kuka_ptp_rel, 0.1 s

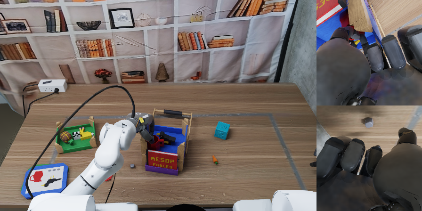R joints -86 -51 29 -81 -21 14 21, 430 -603 58, 16 22 -96, -78 63 2, 50, tips -66 -134 233, -64 -196 232, -28 -136 138, -7 -141 132, 7 -152 120. L joints 48 34 33 -130 65 29 -51, 498 59 151, 0 -12 -99, 99 11 -1, 16, tips -60 154 218, -62 180 219, -32 148 126, -15 158 120, 5 162 111. Camera -182 47 963, 73 -2 -68, -4 -100 -1

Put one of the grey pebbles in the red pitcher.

R: PTP_REL {A1 0.46, A2 -0.23, A3 -0.25, A4 1.22, A5 -0.06, A6 0.75, A7 -0.22}
R: GRIP(51.7)
L: GRIP(12.9)
